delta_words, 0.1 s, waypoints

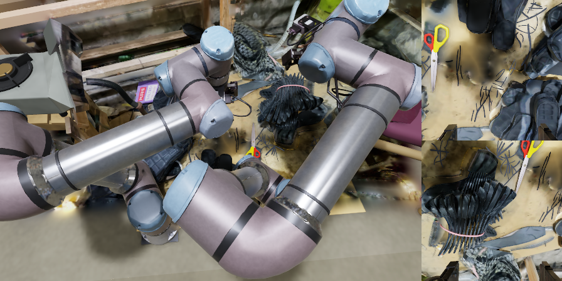R 287 507 592, -4 88 47, -100 0 -9, 88. L 7 607 540, -2 95 31, -100 -1 -4, 88. Camera 914, -1 85 52, 100 1 0

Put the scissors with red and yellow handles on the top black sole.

L right 83 down 72 near 6 tipaway 0
